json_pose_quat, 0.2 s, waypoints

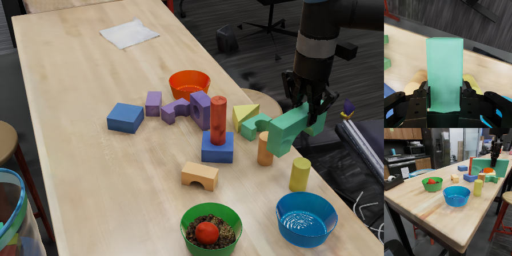R 347 -11 153, 0 0 -100, -48 88 0, 29. Camera 740 744 729, -15 -79 -60, -98 19 0
{"arm": {"position": [0.347, -0.011, 0.153], "rotation": [0.000, -0.249, 0.969, -0.001], "gripper": 0.029}}

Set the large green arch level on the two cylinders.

{"arm": {"position": [0.352, -0.011, 0.154], "rotation": [0.000, -0.336, 0.942, -0.001], "gripper": 0.000}}
